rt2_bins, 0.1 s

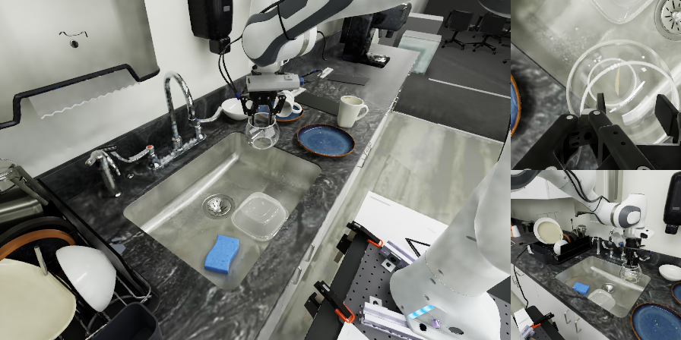R 584 -135 133, -1 0 -100, 71 70 -1, 52. Camera 203 456 543, 42 -63 -66, -81 -59 5

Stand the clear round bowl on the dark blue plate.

0 127 127 128 128 128 128 1
